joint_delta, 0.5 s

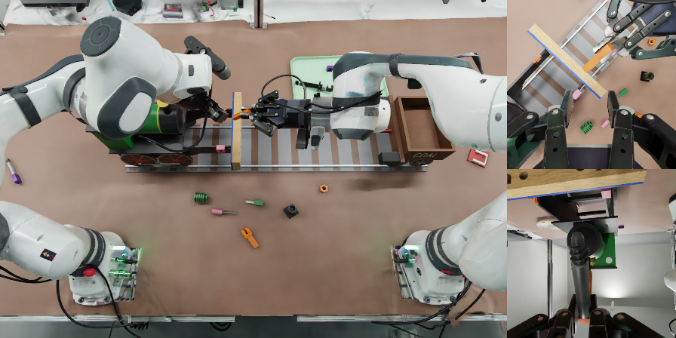R joints 46 -1 7 -134 136 141 31, 334 48 336, 17 96 -22, -99 17 -1, 13. L joints -25 -28 -25 -138 -23 136 10, 308 114 389, 20 -37 -91, -73 -67 11, 39. Camera -92 21 1039, 35 1 -94, 0 -100 -1

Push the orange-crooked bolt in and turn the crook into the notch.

R475527483491463430001487 L578539462504367564131501
